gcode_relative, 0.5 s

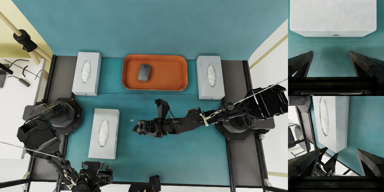R -90 38 172, 0 72 -70, 0 -70 -72, 65. L -249 233 37, 56 0 -83, -2 -100 -1, 65. Camera -214 18 1021, 33 1 -95, 3 -100 0

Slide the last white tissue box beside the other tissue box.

T1 G91 G1 X0.0 Y0.0 Z0.0 A0.0 B0.0 C0.0 S64.3
T2 G91 G1 X44.6 Y-0.9 Z-4.7 A0.1 B-0.4 C0.3 S64.2
